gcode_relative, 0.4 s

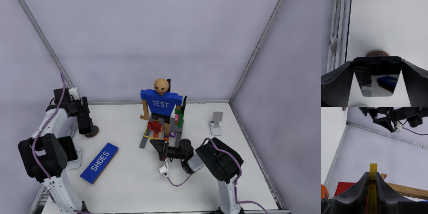R 336 21 130, 17 98 -3, -32 8 94, 12. L 534 449 171, 75 11 -65, 16 -99 2, 71. Camera -79 -18 836, 69 -1 -72, -2 -100 0

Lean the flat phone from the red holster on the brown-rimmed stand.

T1 G91 G1 X0.0 Y0.0 Z0.0 A0.0 B0.0 C0.0 S0.0
T2 G91 G1 X3.5 Y0.9 Z-10.8 A0.1 B-0.3 C0.0 S29.0
